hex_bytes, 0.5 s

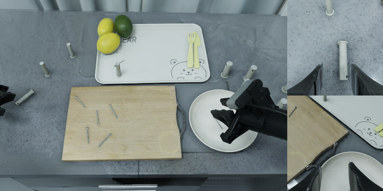R 180 548 289, -54 63 55, 67 -7 74, 31. L -398 646 391, 42 76 50, 74 4 -68, 29. Camera 705, 0 86 51, 100 1 0

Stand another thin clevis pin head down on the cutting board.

78F7C87A77D87D8828ADA7AD7D08167EF80C80FB1D
